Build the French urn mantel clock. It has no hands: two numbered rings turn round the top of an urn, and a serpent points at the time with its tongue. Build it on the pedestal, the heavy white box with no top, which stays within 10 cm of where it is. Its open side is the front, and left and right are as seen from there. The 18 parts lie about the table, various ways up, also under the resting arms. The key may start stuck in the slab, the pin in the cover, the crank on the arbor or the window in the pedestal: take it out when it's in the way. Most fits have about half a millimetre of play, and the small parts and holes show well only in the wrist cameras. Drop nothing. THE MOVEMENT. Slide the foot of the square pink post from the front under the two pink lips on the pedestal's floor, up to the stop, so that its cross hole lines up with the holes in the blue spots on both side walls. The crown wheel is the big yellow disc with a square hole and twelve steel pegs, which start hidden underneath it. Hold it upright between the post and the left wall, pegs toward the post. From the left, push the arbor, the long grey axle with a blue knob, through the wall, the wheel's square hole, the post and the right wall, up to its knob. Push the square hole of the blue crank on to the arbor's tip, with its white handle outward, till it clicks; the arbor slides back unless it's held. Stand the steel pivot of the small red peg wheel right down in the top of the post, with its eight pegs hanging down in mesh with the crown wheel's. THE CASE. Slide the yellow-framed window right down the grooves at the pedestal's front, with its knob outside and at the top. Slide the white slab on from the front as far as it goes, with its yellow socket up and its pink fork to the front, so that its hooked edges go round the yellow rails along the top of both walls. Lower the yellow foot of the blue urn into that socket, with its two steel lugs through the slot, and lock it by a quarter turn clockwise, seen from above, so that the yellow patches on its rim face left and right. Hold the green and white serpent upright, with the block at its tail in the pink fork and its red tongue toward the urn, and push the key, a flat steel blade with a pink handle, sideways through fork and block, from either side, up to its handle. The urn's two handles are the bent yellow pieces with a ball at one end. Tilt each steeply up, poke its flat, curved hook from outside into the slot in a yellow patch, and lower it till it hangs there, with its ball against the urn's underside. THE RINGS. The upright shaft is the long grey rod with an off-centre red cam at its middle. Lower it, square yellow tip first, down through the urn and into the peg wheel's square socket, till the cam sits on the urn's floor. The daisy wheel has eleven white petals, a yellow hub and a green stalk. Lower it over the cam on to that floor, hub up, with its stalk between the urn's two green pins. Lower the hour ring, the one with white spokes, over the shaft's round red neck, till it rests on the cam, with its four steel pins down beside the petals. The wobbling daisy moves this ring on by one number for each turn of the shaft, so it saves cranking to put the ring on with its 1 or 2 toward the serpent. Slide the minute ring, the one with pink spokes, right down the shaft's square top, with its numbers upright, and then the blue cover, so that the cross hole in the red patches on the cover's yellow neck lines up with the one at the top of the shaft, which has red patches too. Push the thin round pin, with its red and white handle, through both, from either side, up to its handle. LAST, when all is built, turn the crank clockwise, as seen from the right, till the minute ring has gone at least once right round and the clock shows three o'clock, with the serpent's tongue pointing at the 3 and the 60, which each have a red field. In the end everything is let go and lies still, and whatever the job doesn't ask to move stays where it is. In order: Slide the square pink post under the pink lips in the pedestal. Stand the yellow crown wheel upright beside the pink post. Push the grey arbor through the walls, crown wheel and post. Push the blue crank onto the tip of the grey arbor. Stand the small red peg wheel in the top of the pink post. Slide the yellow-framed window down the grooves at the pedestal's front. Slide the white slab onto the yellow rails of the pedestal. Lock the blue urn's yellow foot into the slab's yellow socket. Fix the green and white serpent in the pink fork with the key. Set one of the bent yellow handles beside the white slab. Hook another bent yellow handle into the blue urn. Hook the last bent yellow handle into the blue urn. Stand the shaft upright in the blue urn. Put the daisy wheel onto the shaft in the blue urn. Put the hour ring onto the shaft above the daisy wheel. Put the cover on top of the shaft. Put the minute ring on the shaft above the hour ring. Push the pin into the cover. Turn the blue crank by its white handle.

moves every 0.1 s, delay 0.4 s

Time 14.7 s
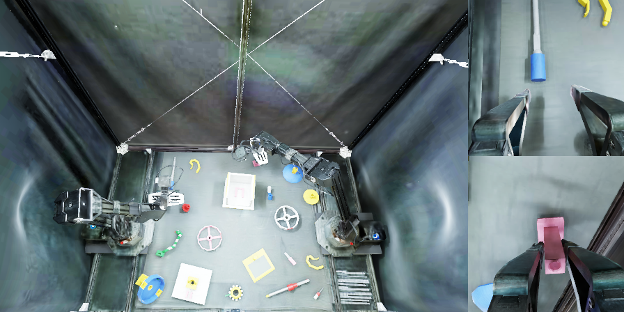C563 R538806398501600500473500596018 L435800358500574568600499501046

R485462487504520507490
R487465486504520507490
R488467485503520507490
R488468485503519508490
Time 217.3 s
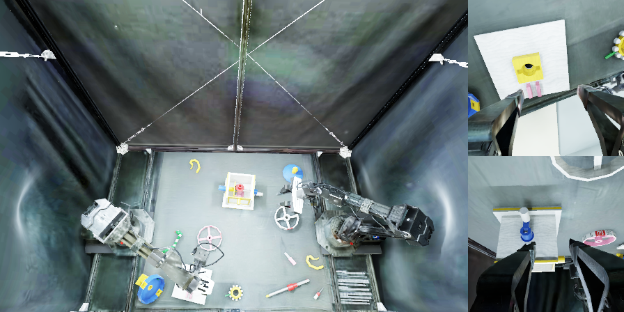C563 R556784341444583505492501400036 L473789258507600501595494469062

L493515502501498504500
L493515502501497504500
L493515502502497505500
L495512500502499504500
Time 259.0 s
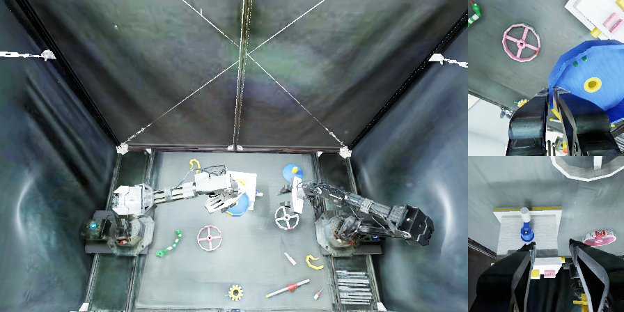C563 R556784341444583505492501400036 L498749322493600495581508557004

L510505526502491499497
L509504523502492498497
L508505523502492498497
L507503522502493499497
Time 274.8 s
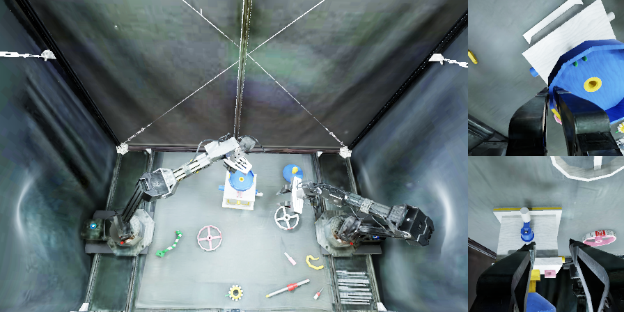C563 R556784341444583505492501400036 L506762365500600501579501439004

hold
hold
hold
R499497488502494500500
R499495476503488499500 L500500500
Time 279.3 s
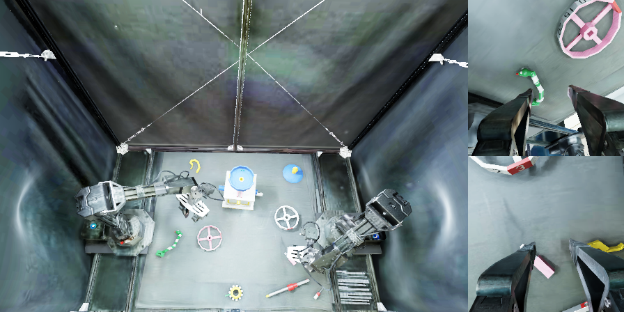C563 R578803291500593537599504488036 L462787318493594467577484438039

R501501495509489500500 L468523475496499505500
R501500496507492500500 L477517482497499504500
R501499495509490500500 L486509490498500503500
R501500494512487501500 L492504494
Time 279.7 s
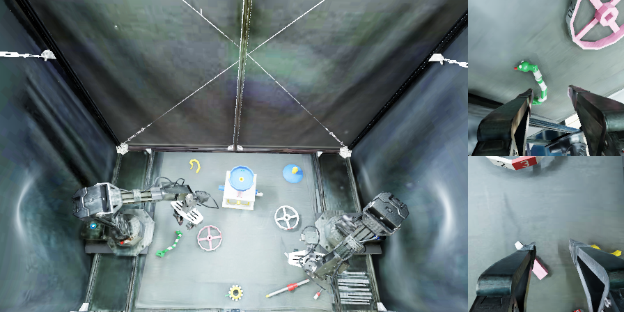C563 R579803290499590544600503497036 L457793312491593464578484439039

R501500490514483502500 L493502496
R501500488514483502500 L494502496
R500499488515483503500 L493502496
R499498488515483504500 L495502497
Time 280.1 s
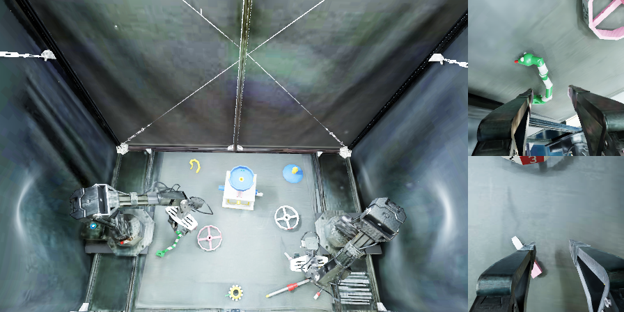C563 R580804288493585553599502511036 L450798306489592462578485440039

R499498486514482505500 L496501498
R500497485513482505500
R500497485512483506500
R500496486511485506500
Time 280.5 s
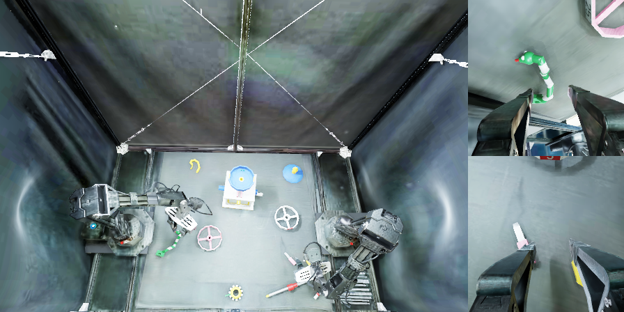C563 R580805284479574564595500531036 L450799306488592462578485440039

R500496488508488505500
R500496490506490505500
R500496491505491505500
R500496492505492504500
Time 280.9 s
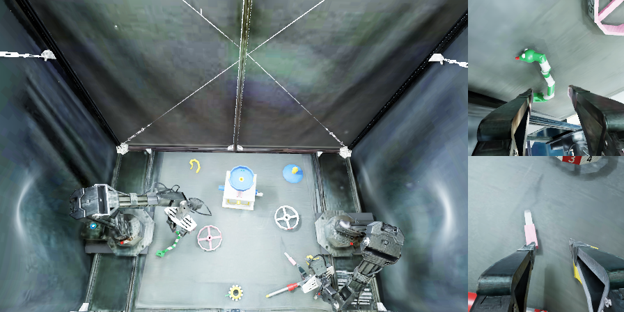C563 R580805279461562568586498551036 L449799305487591461578485440039

R500496491504493504500
R500496492504493504500
R500496495503495503500
R500496498502497503500
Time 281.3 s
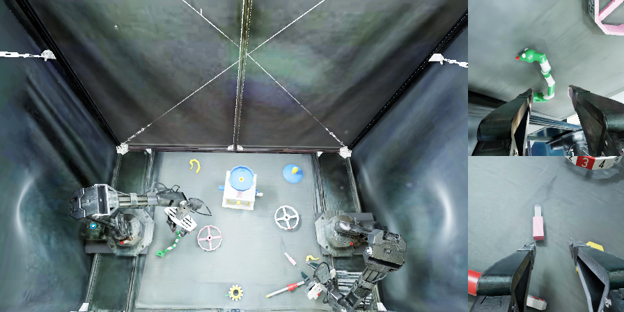C563 R581805275451555567580498561036 L449799305487591461578485440039

R499496499
R499496500
R499496499
R499496499
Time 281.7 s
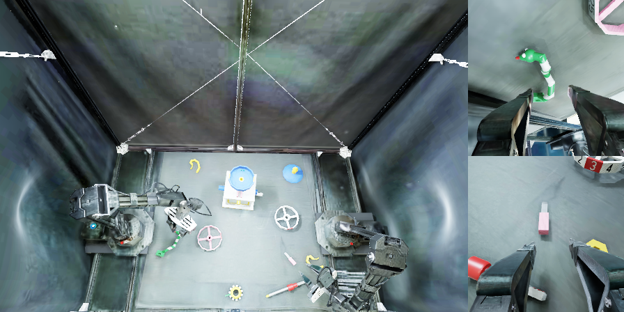C563 R581805273445551566575497566036 L449799305487591461578485440039

R500497499
R500497500
R500498500
hold
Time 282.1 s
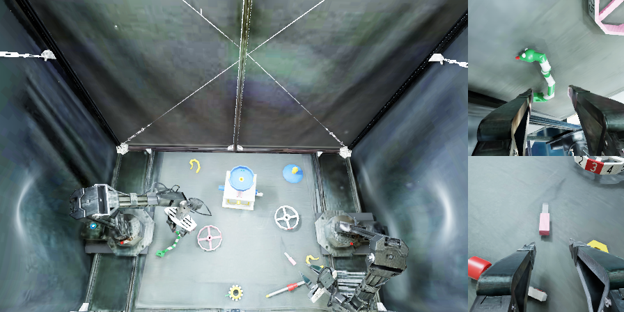C563 R581805273444550566575497566036 L449799305487591461578485440039

hold
hold
hold
hold
hold
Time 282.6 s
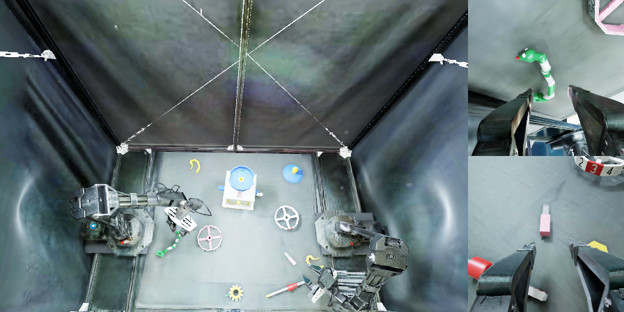C563 R581804273443550565575498567036 L449799305487591461578485440039

R492505506498503498500 L498510496500500500492
R486509510497505497500 L496519493500501501492
R483510513497506497500 L496519493500502500495
R486510513498504497500 L496517493
R489509512499502497500 L496515494
R491508511500502497500 L497512495
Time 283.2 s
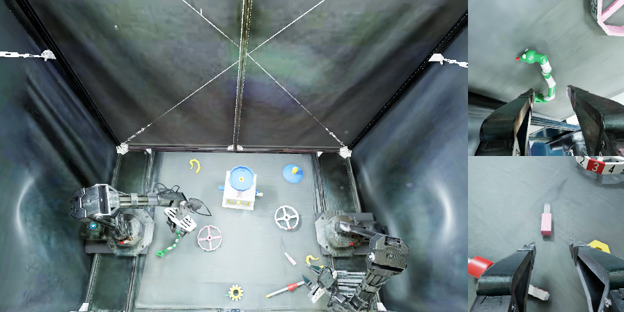C563 R580805273444551565575499566036 L448801305487591461579486440034

R494508511 L498510495
R495507510 L498509496
R496507510 L498508496
R497507510 L498507496
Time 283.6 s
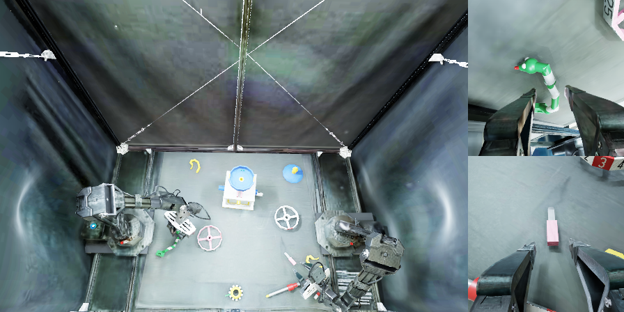C563 R575807275448555565578500562036 L447806303486591461578486439032

R497507510 L498507496
R497507510 L498506496
R498506509 L498504497
R499504507 L499502498
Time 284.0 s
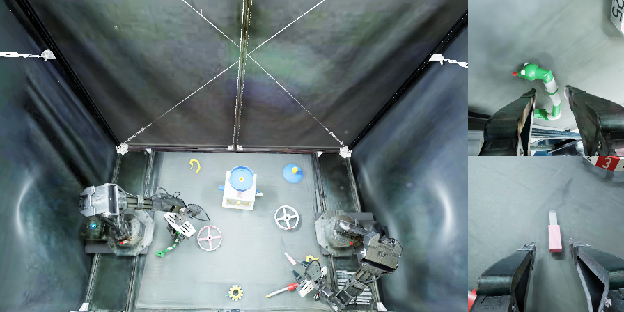C563 R573809277449556565579499562036 L447809302487591461578486439032

R500503506502501499486 L499501499500501500487
R501503506502501499486 L499501499500501500487
R501503505501501499491 L499501500500501500493
R501503505
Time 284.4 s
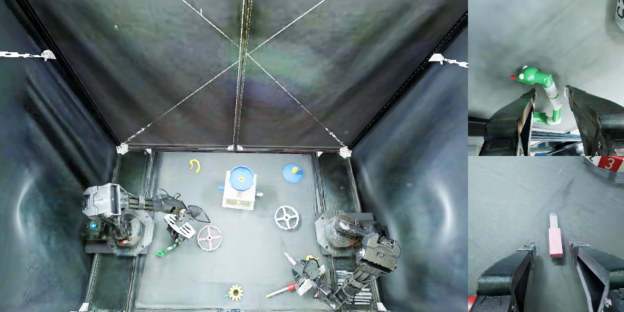C563 R572810279449556565579499562036 L446811301487591461578486439032

R500502505
R501501503
R501501502
R500501500500500500483 L500500500500500500481
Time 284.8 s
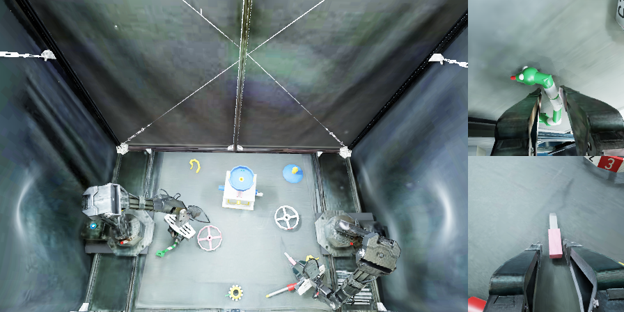C563 R572810279450556566579499562022 L446811301486591461578486439019

R500500500500500500483 L500500500500500500481
R500500500500500500492 L499500500500500501490
R500500500500500500492 L499500499500500501490
R500500501501500500492 L500500499500500500490
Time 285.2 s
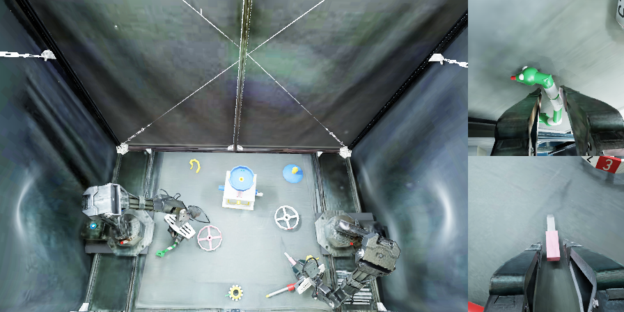C563 R572811280450556566579498561022 L446811301486591461578486439019

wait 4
R496488502498500497490 L501483496500502500490
R491476503495499494490 L502467492501505499490
R483477508490499491490 L504463482501512496490
R478485512486498489490 L507468474501517494490
R482493510489498492490 L506480479501513495490
R479495511487496494490 L504485476501514495490
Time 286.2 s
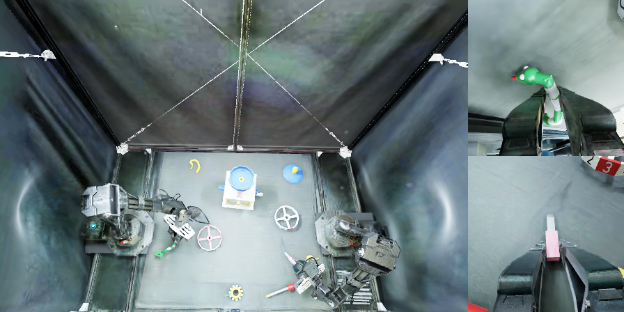C563 R571809280451557566579496562013 L445809299484591461577487438010

R474494513484492494490 L502486471500517494490
R467490518482490496490 L501487468502520493490
R465487521483489500490 L501490471503519493490
R474488515487491502490 L503492481503513494490
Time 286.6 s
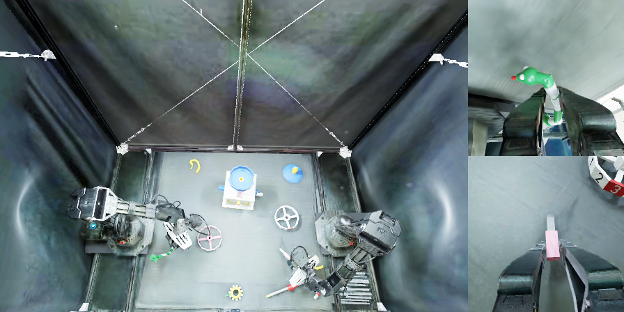C563 R565805284458569559578494563013 L445801292481591464565485426010

R475485514489491505490 L508495492506510493490
R474481516490489507490 L512497501509508491490
R475480518491489508490 L512498503509508491490
R477477522494490510490 L517497506510506490490
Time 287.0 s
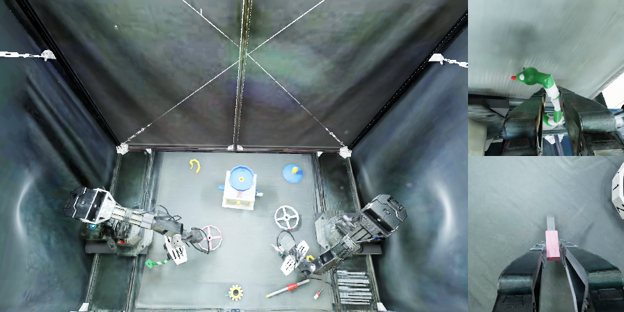C563 R555803291458582539569502572013 L443798280478593472545484412010

R478474522496489512490 L521497512512504489490
R479474521497490513490 L522497512511503489490
R481473524499490514490 L526495515511503488490
R482471525501490515490 L528494517512502487490
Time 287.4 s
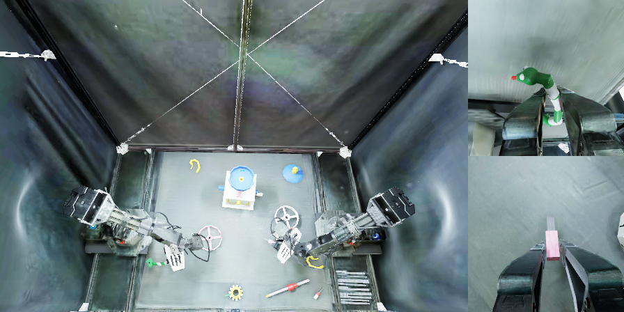C563 R548798298449583524560514579013 L445798280481597484535491407010

R484473522502491514490 L528494516511501487490
R486473523505491513490 L530492518511501486490
R487472525507490514490 L533491520512501485490
R488474522506492512490 L530490517510501487490
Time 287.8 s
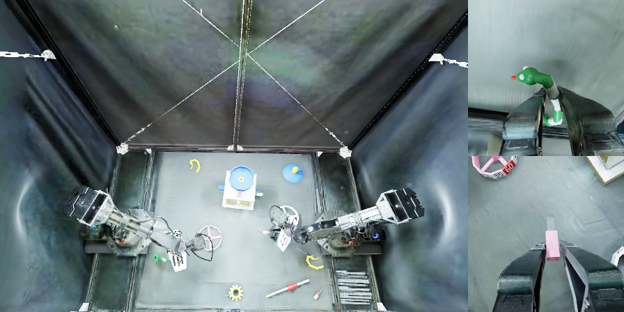C563 R541789307436575516548523584013 L450798285491600499531502405010

R490476525509492512490 L533488517510501485490
R490477527512490513490 L536486519511501484490
R492481523509493511490 L531487515508501486490
R489486527508495510490 L532485514508502486490
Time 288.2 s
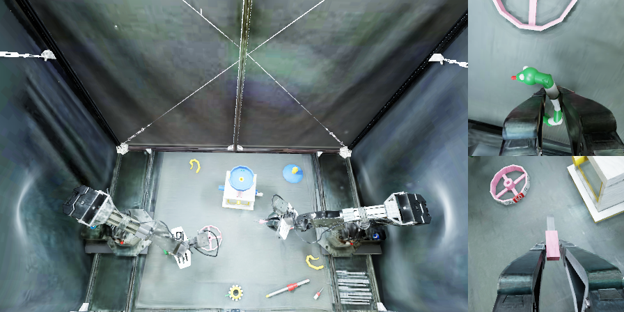C563 R537781316424564513537525590013 L458797292504599513531511406010

R486491530510493509490 L536482514509501484490
R487494529509494507490 L533483512508501485490
R488499531509495506490 L531482510507502486490
R485504531510493506490 L532480508506503486490
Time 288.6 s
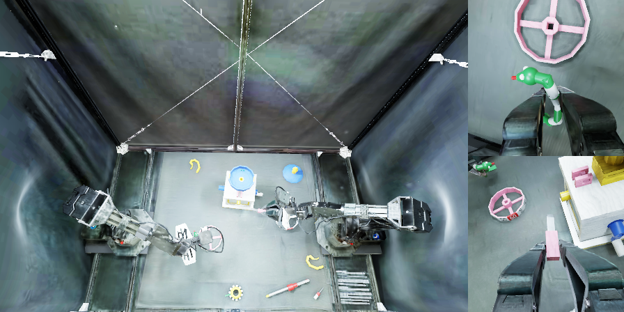C563 R535776325416553513525516596013 L467794298519595525532518407010

R485507536510493506490 L533478509507503485490
R488501527506496505490 L525483505505502489490
R492498514502498503490 L529479504505504487490
R494497505 L535474504506505483490
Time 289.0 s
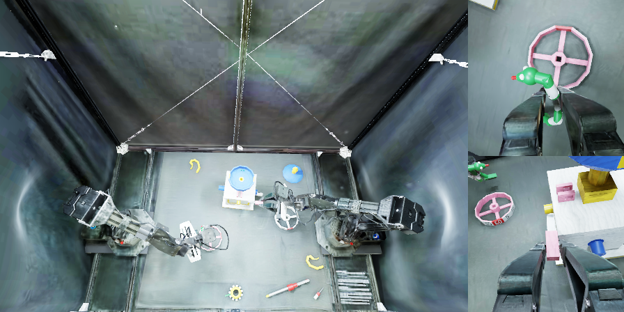C563 R533778335413548512517505598013 L476790302533588534534522409010

R495497504 L531476503505504485490
R496497503 L532473501505505484490
R496496503 L536469499506506482490
R497497502 L531472499505506485490
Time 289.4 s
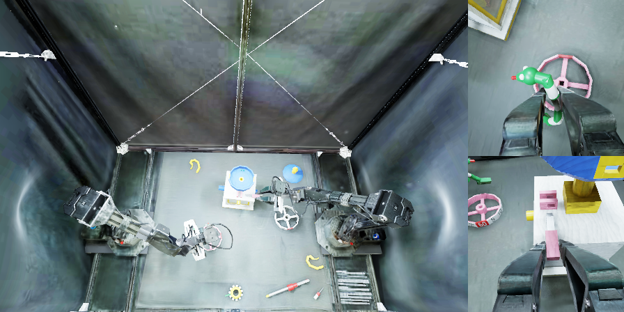C563 R530779342411544511511499599013 L483785305545581538535524409010

R498498502 L531470498505507485490
R498498501 L534466497505507482490
R499497501 L529470498504506485490
R499497501 L529468498504507485490
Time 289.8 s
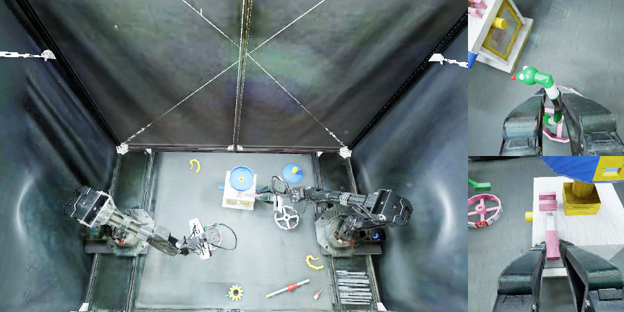C563 R530779343411543511511499599013 L493778306560569541534524409010

R499497500 L531464500505508483490
L526468502504506485490
R499498499 L526467505505506486490
L529464506505508484490
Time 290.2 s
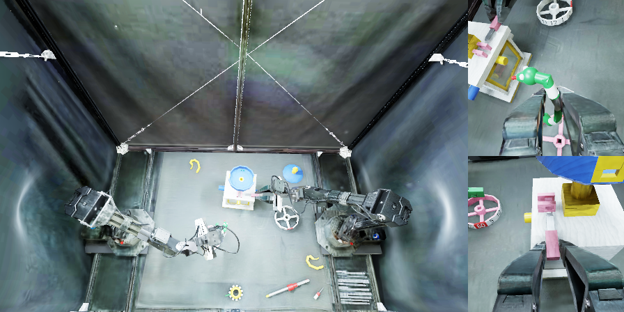C563 R529779343410543511511499599013 L501770304573556539531524408010

L528464512506509484490
L526465517507508485490
L521472527508506489490
L517479535508504491490
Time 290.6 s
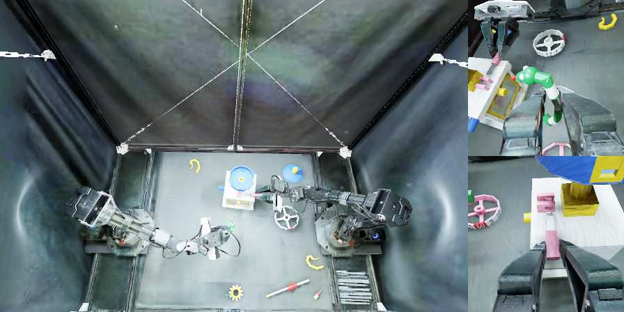C563 R529779343410543511512499599013 L509761303585541534526523406010

L510486543507502494490
L504493544507500497490
L501497540506499499490
L501496527504499499490
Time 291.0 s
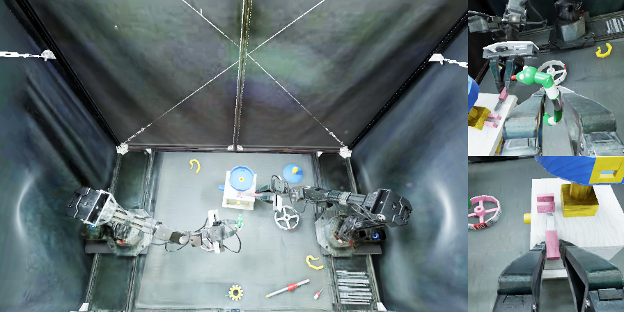C563 R529779343410543511512499599013 L516753308593526527520526406010

L499496523504499500490
L498498521503499500490
L497498523
L498497522502498500490
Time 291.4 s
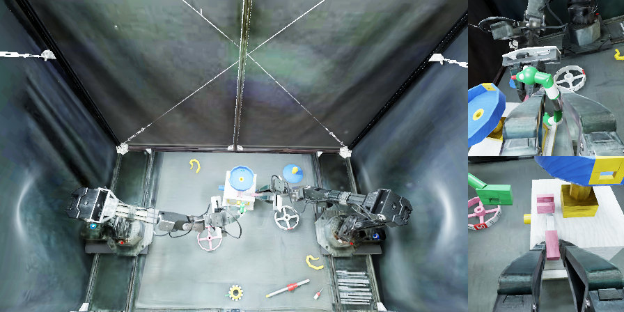C563 R529779343410543511512499599013 L518752320594522527520531407010

L498496518
L498496516
L499495515501498499490
L498495516
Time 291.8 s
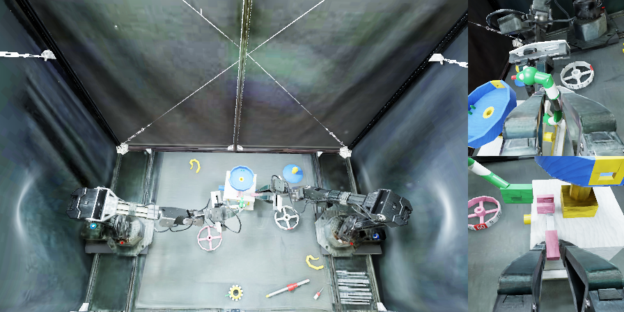C563 R529779343410543511512499599013 L517753326593523528519535408010

L498495516502498499490
L498495515
L499495511
L500493508
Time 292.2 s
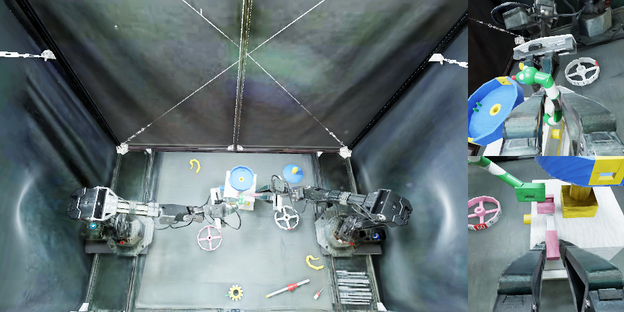C563 R529779343410543511512499599013 L517754329593524528518536409010

L500494507
L500494507
L500494507
L500495506
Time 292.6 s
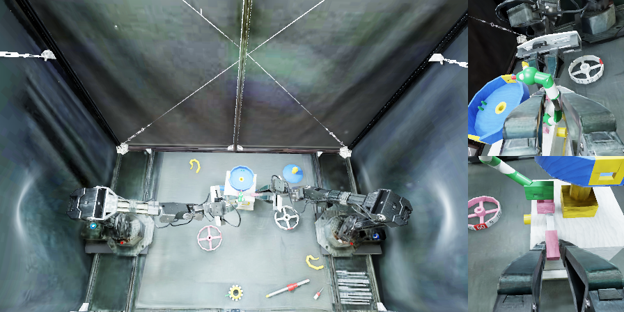C563 R529779343410543511512499599013 L516754331593524529519537409010

L500494504
L501495502
L501496501
L501496500
L501496501
